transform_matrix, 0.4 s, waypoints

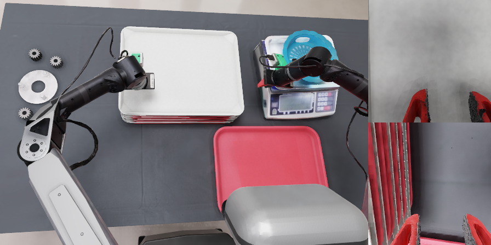R 547 -217 159, 11 23 -97, -3 -97 -23, 24. L 561 226 152, 28 -8 -96, -3 -100 7, 24. Camera 183 206 1010, 27 -14 -95, -7 -99 13
right matrix: 0.993 -0.033 0.111 0.547 -0.058 -0.972 0.228 -0.217 0.101 -0.233 -0.967 0.159; gripper: 0.024
left matrix: 0.959 -0.031 0.281 0.561 -0.010 -0.997 -0.076 0.226 0.282 0.070 -0.957 0.152; gripper: 0.024

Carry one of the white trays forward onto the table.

right matrix: 0.996 -0.038 0.085 0.619 -0.060 -0.963 0.263 -0.150 0.072 -0.267 -0.961 0.150; gripper: 0.025
left matrix: 0.961 -0.034 0.273 0.632 -0.035 -0.999 -0.002 0.287 0.273 -0.007 -0.962 0.148; gripper: 0.025
